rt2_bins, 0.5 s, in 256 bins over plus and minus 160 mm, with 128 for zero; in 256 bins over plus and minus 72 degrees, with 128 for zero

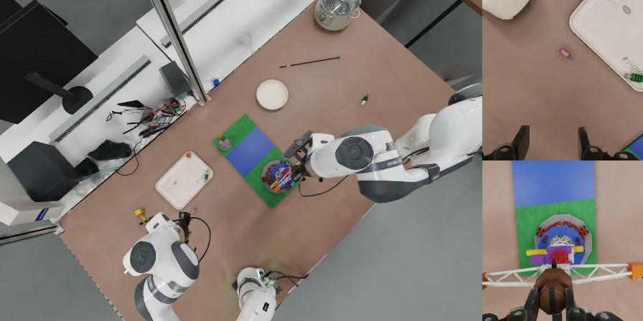R 308 -4 438, 1 3 -100, -3 -100 -3, 26. L 441 473 343, -2 -3 -100, 74 -68 1, 45. Camera 409 205 1181, 10 -9 -99, -68 -74 0

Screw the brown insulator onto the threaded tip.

0 129 128 130 128 129 94 255 128 128 128 128 128 128 118
